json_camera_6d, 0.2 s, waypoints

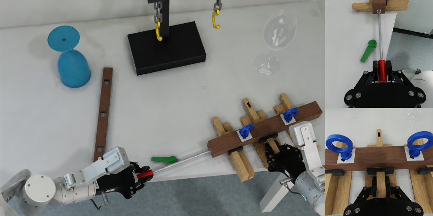R 264 95 1086, -31 -45 84, 93 -33 16, 14. L -40 152 1041, 83 -9 56, 37 83 -42, 15. Camera 1040, 0 -45 -89
{"right": {"position": [0.264, 0.095, 1.086], "rotation": [-0.205, -0.829, -0.520, 0.929, -0.332, 0.164], "gripper": 0.014}, "left": {"position": [-0.040, 0.152, 1.041], "rotation": [0.425, -0.550, -0.719, 0.371, 0.830, -0.416], "gripper": 0.015}}

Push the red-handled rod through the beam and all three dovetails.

{"right": {"position": [0.261, 0.105, 1.090], "rotation": [-0.212, -0.840, -0.500, 0.924, -0.338, 0.176], "gripper": 0.000}, "left": {"position": [-0.008, 0.140, 1.045], "rotation": [0.420, -0.547, -0.724, 0.366, 0.832, -0.417], "gripper": 0.000}}
